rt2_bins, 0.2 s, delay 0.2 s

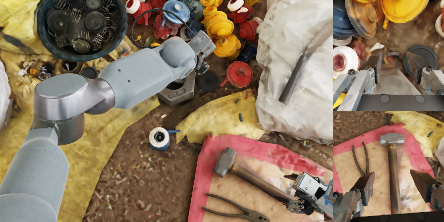R 259 -238 185, 16 50 -85, 95 -30 0, 59. L 615 48 60, 41 -21 -89, -56 -83 -7, 40. Camera 115 43 1222, 26 6 -96, 23 -97 0

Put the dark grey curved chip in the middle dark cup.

0 128 128 128 128 128 128 105 128 127 121 128 128 127 157
